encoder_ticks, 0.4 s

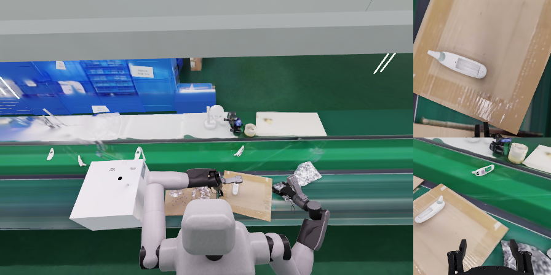R joints -23 25 49 -111 1 34 68, 365 -433 173, 77 29 -57, 38 -93 3, 70. L joints -89 7 115 -86 -84 51 -3, 388 -85 67, 10 -20 -97, -99 -14 -8, 6. Camera -108 16 1240, 64 -2 -77, -5 -100 -2
1785,2333,2607,788,2062,2436,2823,70,1038,2127,3359,1067,1095,2632,2019,6

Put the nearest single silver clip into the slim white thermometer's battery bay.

1785,2333,2607,788,2062,2436,2823,70,1013,2013,3415,1197,1232,2532,1828,3
